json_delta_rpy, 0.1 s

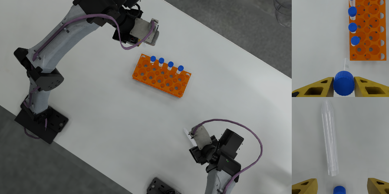R 240 -290 59, 8 14 -99, 89 -45 1, 52. L 423 109 236, 16 -42 -89, -98 -19 -9, 20. Camera 211 -50 971, 8 5 -100, 55 -84 0

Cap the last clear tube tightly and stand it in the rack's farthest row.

{"left": {"position": {"x": -0.9, "y": -4.8, "z": -5.2}, "rotation": {"roll": 0.3, "pitch": 0.7, "yaw": 0.0}, "grip": 0.08}}
